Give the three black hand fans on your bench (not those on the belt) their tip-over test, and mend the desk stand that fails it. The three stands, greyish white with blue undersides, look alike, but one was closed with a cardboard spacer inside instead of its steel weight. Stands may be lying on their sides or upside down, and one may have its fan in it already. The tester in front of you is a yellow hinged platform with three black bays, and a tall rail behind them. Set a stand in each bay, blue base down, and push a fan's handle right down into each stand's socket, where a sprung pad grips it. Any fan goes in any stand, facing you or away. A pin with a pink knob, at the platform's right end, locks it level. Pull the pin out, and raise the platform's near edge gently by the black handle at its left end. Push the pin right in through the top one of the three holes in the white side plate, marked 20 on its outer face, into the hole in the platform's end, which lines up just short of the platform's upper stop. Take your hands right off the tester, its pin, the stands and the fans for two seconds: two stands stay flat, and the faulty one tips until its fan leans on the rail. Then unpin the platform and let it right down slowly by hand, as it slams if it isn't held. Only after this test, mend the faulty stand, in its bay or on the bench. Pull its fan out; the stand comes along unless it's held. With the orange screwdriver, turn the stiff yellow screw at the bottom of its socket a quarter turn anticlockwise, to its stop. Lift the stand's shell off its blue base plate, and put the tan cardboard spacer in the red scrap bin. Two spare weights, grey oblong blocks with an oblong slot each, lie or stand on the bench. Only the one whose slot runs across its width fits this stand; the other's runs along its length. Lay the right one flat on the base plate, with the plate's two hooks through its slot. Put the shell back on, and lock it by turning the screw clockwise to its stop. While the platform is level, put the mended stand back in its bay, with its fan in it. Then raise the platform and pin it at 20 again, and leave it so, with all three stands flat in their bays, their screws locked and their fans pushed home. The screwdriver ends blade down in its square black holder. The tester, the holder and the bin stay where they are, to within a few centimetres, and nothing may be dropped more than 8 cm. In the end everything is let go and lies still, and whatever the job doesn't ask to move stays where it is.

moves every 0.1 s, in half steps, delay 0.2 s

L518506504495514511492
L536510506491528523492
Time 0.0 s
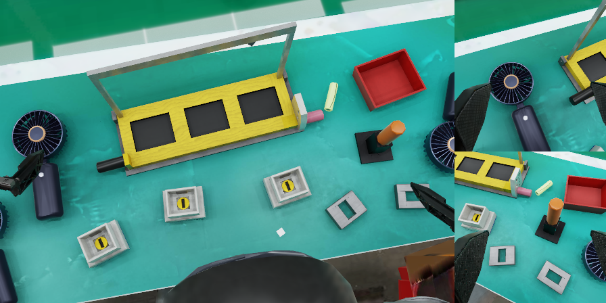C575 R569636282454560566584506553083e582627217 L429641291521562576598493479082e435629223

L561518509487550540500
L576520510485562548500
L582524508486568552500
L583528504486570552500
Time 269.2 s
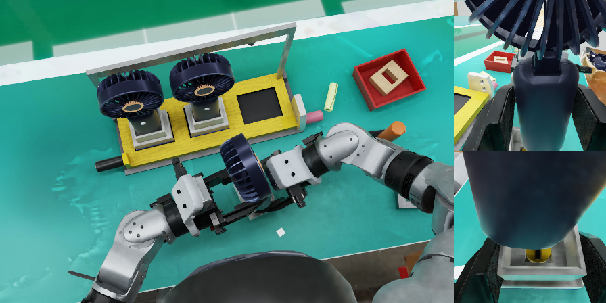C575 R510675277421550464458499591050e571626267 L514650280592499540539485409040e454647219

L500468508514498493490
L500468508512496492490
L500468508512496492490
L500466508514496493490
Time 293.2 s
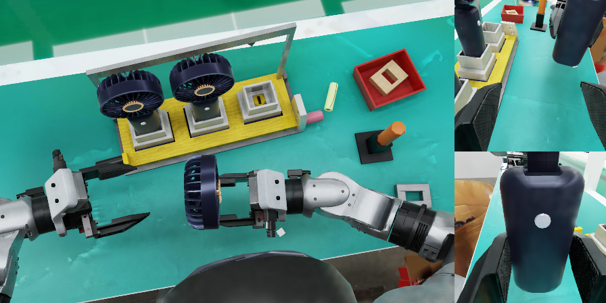C575 R491649272400508497496499600040e576632253 L472650277592529528532490406065e433625219

R541490573499566516490 L496500499
R553488594503574515490
R565488615503580515490e496524452
R569492624503582513490e482532461
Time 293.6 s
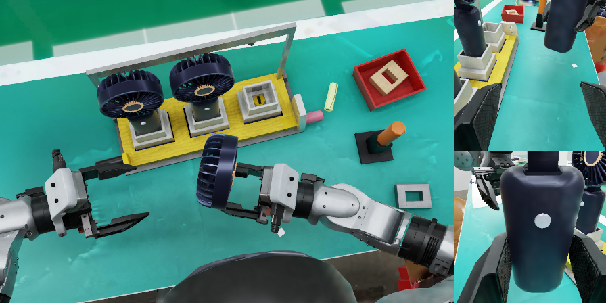C575 R496647280403503524524503597040e578633248 L472650277591529528532491406065e433625219

R570494630504584511490
R569500632503584507490
R560504620500582508490
R551506612498580508490
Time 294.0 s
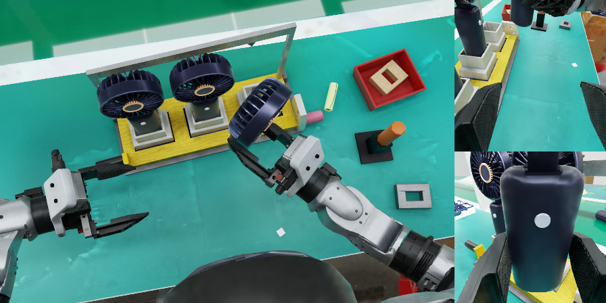C575 R506645301427494568567507574040e575638242 L472650277591529529532491406065e433625219

R537506582499570506490
R528508557498560502490e429532507
R516514528498536498490e453520498
R509520514501516494490
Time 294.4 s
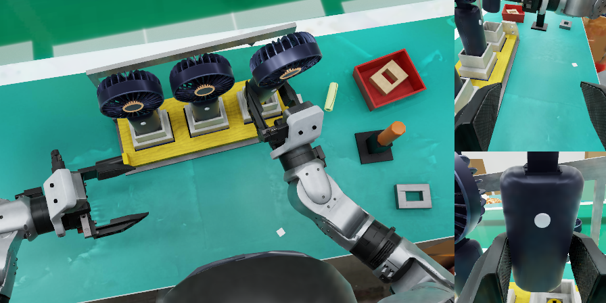C575 R514645318466492594593514535040e564645244 L472650277591529529533491406065e433625219

R503518505503504495490
R496510499
R492506498
R492506498
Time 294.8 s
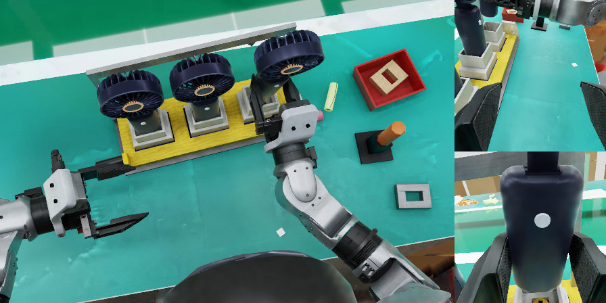C575 R516649321478493597596513523040e559647244 L472650277591529529532491406065e433625219

R492504498
R492500498
R490496498
R490496498
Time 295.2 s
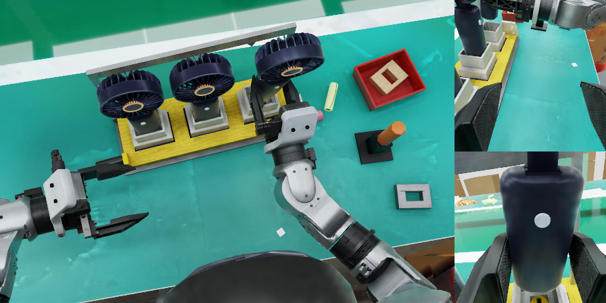C575 R516650321478493597597513523040e558647243 L472650277591529529532491406065e433625219

R491496496
R490496498
R490496498
R490496498
R491496496
R492496498
R492498498
R492498498
R492498498
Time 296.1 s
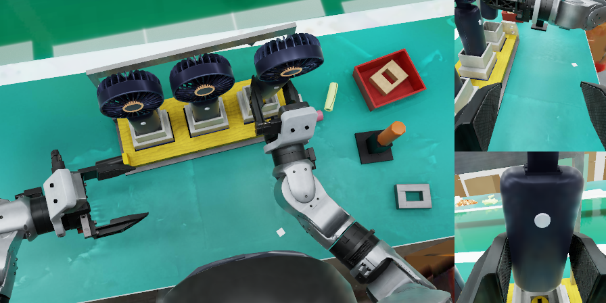C575 R516650321478492597596513523040e558648243 L472650277591529529532490406065e433625219

R492496498
R492496498
R495498497
R495498497
R495498497
R494498499
R494498499
R495498497
R497498497
R496498499
R494498499
R495498497
R494502499
R494508501500500500490
R494514501
R496516501
R496510499
R496502499
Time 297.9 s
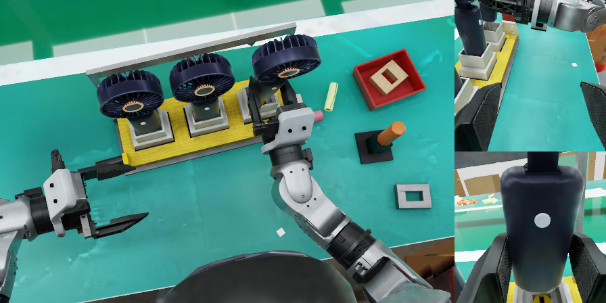C575 R516652321478493597597513523040e557648244 L472650277591529529532491406065e433625219

R494498499
R494498499
R494504499
R495508497
R494512499
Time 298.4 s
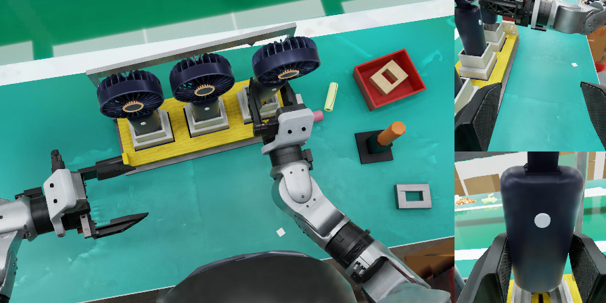C575 R516653322478493597597513523040e556648244 L472650277591529529532491406065e433625219

R494512499
R497512497
R497508497
R501504494
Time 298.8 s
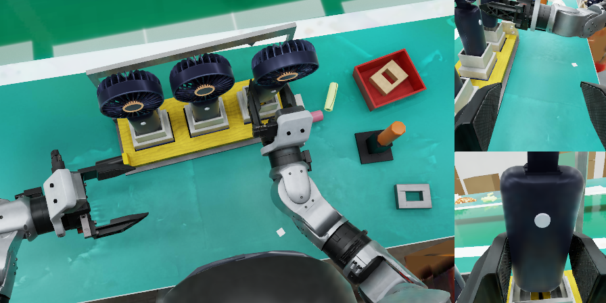C575 R516655321478492597597513522040e556648243 L472650277591529529532491406065e433625219

R506504491
R508502490
R510500490
R503502495497500493490
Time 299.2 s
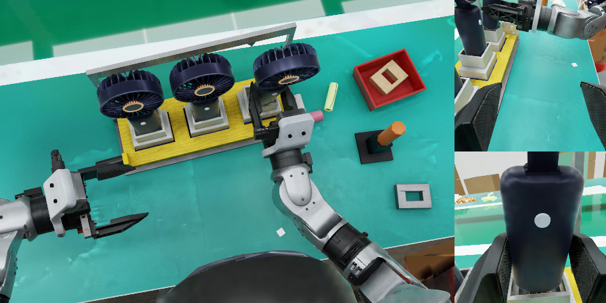C575 R516655321478492597596513523040e556648243 L472650277591529529532491406065e433625219

R498506498493502486490
R489510502488502481490
R487512505487502477490
R484512507486500481490
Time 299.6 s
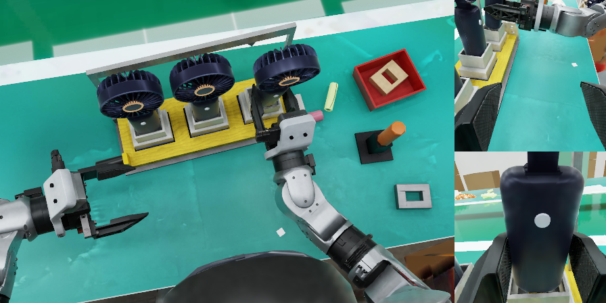C575 R517655320478495597597510523040e557648242 L472650277591529529532491406065e433625219

R484510509487500485490
R488506508490500492490
R491506504491500496490
R494506501494498499490
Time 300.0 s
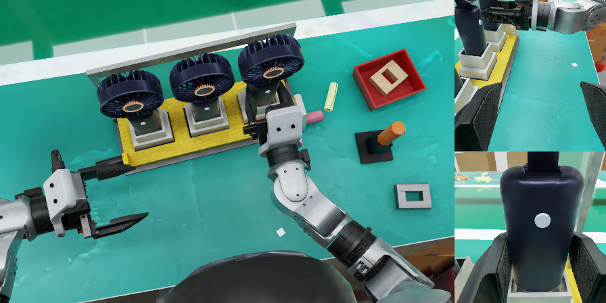C575 R515657322478504598598501522040e558647244 L472650277591529529532491406065e433625219

R496506499
R496506499
R496506499
R496506499
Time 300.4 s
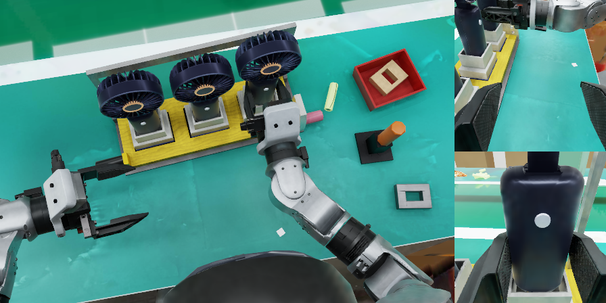C575 R514657322479506598598500521040e557647245 L472650277591529529532491406065e433625219

R496506499
R496506499
R496506499
R496506499
R496506499
R498506498
R498506498
R498506498
R499516496495500497490
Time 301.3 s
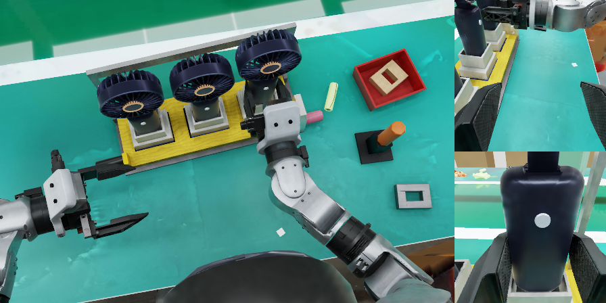C575 R514657322479506598598500521040e557647246 L472650277591529529532491406065e433625219

R501528494491500496490
R504538491487500493490
R506546491483502492490
R506552491487502493490
R508560493489502494490
R510548494491502494490
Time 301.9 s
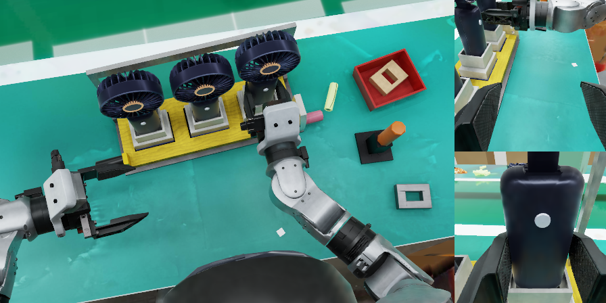C575 R514659322479508597598500521040e557647245 L472650277591529529532491406065e433625219

R506536493491502494490
R504536491489500494490
R504534493489500494490
R499512496495500497490
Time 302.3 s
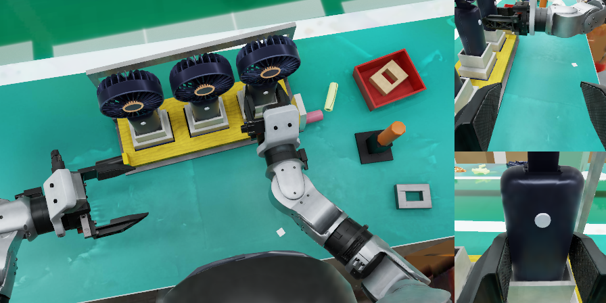C575 R514661322479507597598501521040e557648245 L472650277591529529532491406065e433625219

R496492499502500500490
R496494499
R498496500
hold
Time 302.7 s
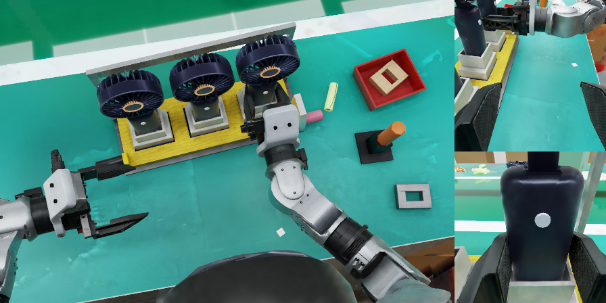C575 R514661322479507597598501521040e557648245 L472650277591529529532491406065e433625219

hold
R498500500500500500525 L481516512504498519482
R498500500500500498525 L462530524510496539482
R504488472500500500521 L438552542516494567490
R515474448 L421564550517494583500
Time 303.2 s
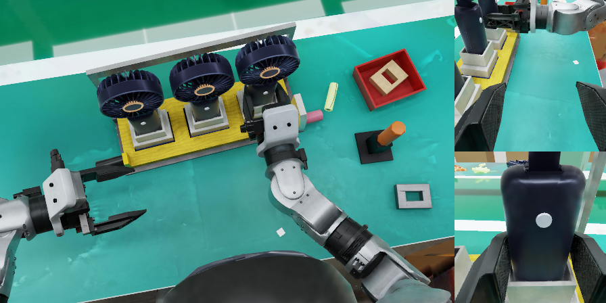C575 R514661322478508597598501522051e557647245 L470651278589534529533494406053e433624219

R524472429501484486500 L417570549519496590500
R528476428501466469500 L420570546518498588500
R531492441496448454500 L441558534515500571500
R522500456490442451500 L460542526512502556500
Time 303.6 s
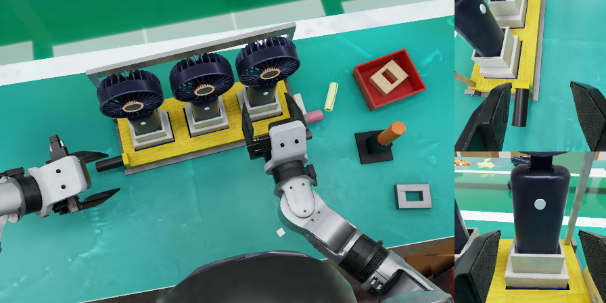C575 R517659313473511596596495527063e564645240 L458660286565567537532520407048e431621223

R527510479486444444500 L481522512507502532500
R534516495484446441500 L490508508504502517500
R539518509481448438500e537428545 L497500505503500507500
R544518516477450438500e522434548 L497498503
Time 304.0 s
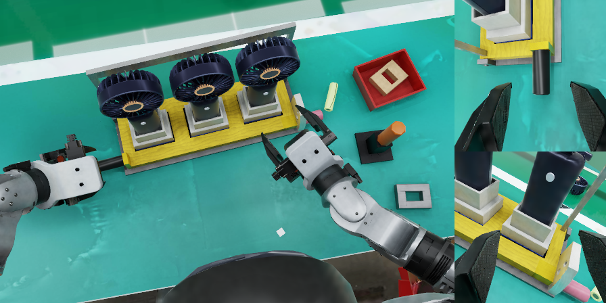C575 R522661306447531579573469561063e580632242 L452667289544580540523533409048e431620225

R553516522473454435500 L499498504
R562516524471456434500 L497498503
R569522523467460433500 L497498503
R573526522468460432500 L497498503
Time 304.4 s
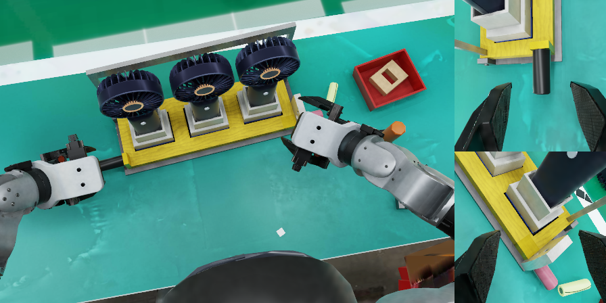C575 R527663308441562552533459585063e584620252 L452667289543581541523534409048e431620225

R571532524470462432500 L497498503
R566534525470464432500 L497498503
R549532521475472445500 L497498503
R543526520481482455500 L499498504
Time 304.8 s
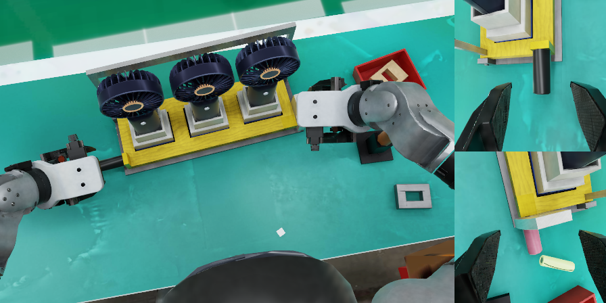C575 R535666310459589522493473596063e580614264 L452667289543581541523534409048e431620225

R530514513491492476500
R519500514501498488500
R513494515505502497500
R509490516506504499500
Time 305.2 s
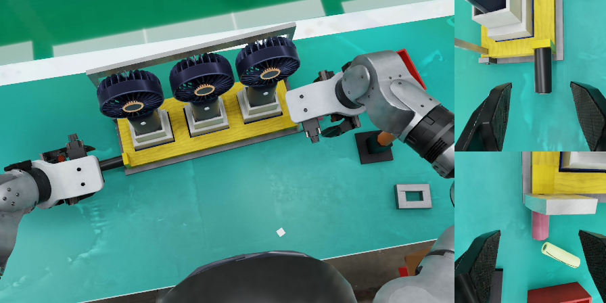C575 R539671311478597506475488596063e573614271 L451667289542581541523534409048e431620225

R506490518508504502500
R504488517508504502500
R504488517508504502500
R506488518506504501500
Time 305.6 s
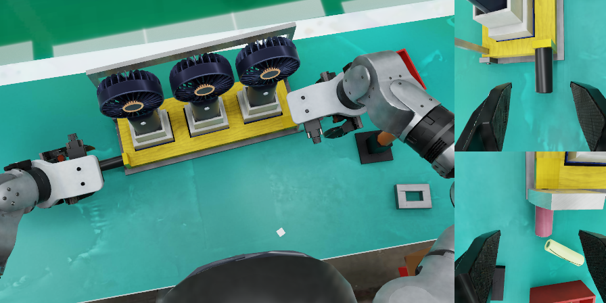C575 R540671311479598505475490596063e573614271 L451667290542581541523534409048e431620225

R506488518506504501500
R506488518506504501500
R504488517508502502500
R504488517508502502500
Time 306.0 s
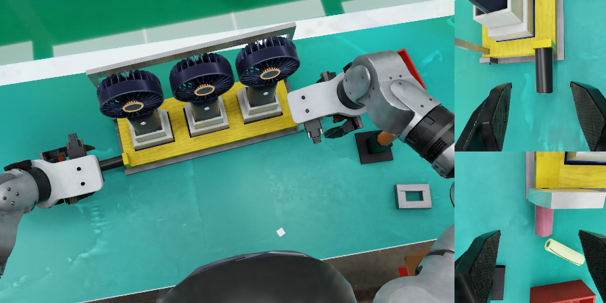C575 R540672311480598505475490596063e573614271 L451667290542581541523535409048e431620225

R504488517508502502500
R504488517508504502500
R504488517508504502500
R505490515506504501500
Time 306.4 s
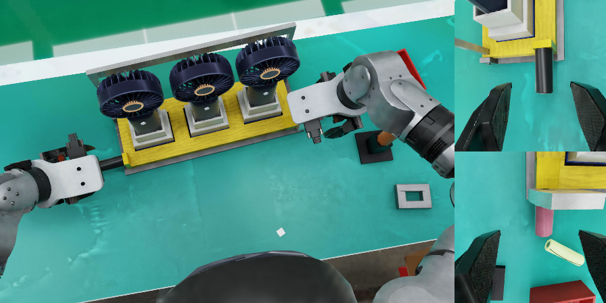C575 R540671311479598505475489596063e573614271 L451667290542581541523535409048e431620225

R505490515506504501500
R505490515506504501500
R505504524508504500472 L505516503
R507518532510504500472 L510532508
R506534530510502500483 L514548511
R504546519506502499500 L512554513
R503538515504502499500 L508544508
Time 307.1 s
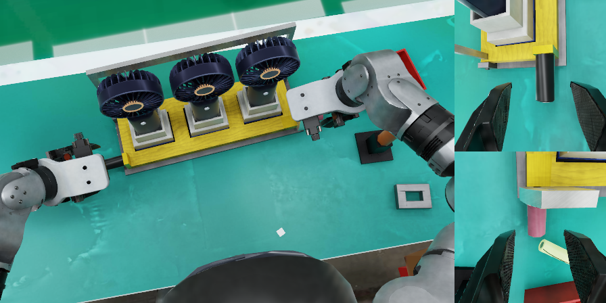C575 R540674313479597508476487596038e571616272 L453670291543580542523535409048e432623226

R505526513504504499500 L501534504
R506510511504504499500 L498518500
R504502509 L500510498
R504498509 L500504498
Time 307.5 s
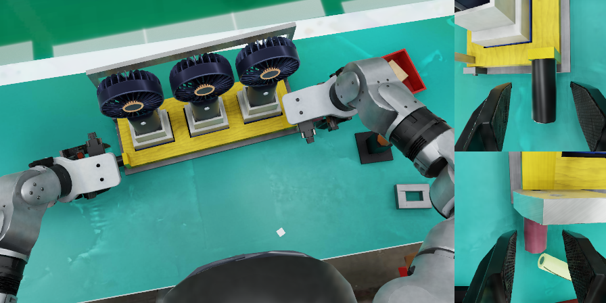C575 R540680314480598509475486596036e569619272 L455676293542581542523535409048e434627229

R504498509
R504498509
R502498509
R503496507
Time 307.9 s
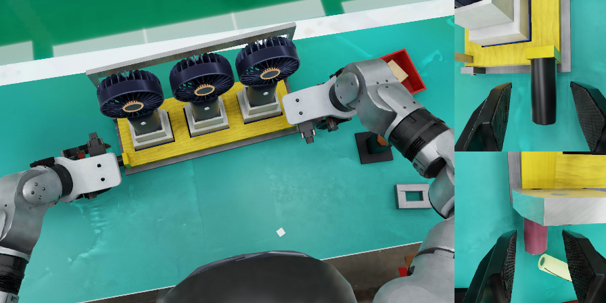C575 R540680315480598509476486596036e569619272 L455677293542581542523535409048e434627229

R503496507
R503496507
R503496507
R503496507
R503496507
R503496507
R503496507
R503496507
R503496507504500501464
R503496505502500500464
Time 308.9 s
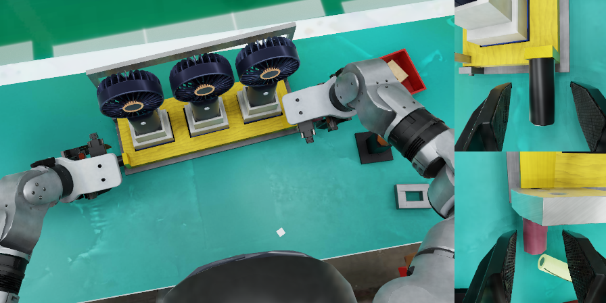C575 R540681315480598509476486596036e569619272 L455677293542581541523535409048e434627229

R501498504502500500479
R501496506504502501482
R501496506504502501482
R501496506504502501482
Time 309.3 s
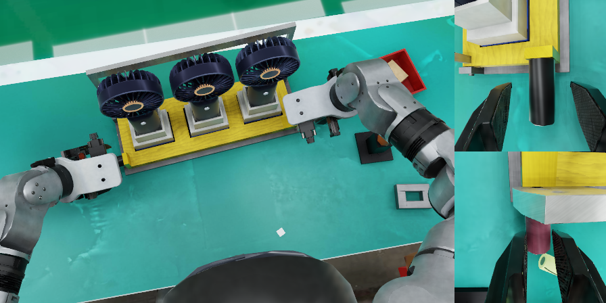C575 R540681315480598509476486596019e569619272 L455677293542581541523535409048e434627229

R508496508
R516496510
R530496515
R543496518
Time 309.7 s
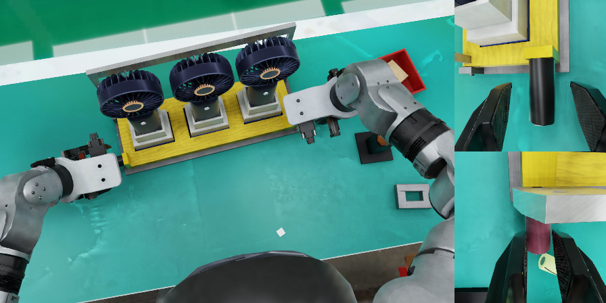C575 R540681315479597509475486596019e569619272 L455677293542581541523535409048e434627229

R555496520502506498490
R567496523503510497490
R546480516503508497490
R511464505
